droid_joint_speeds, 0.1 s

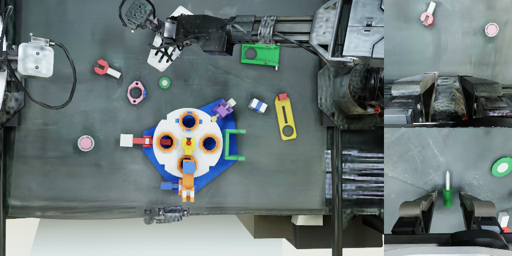R joints -12 29 2 -6 43 24, 110 24 13, 12 23 -96, -86 51 1, 37. L joints -2 -36 32 0 89 -3, -7 287 241, 0 -8 -100, -100 0 0, 26. Camera -122 0 852, 3 -6 -100, 0 -100 6

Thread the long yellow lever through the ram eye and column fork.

[-0.05, -0.21, 0.04, -0.14, -0.10, 0.04, 0.40, 0.00, 0.00, 0.00, 0.00, 0.00, 0.00, 0.59]
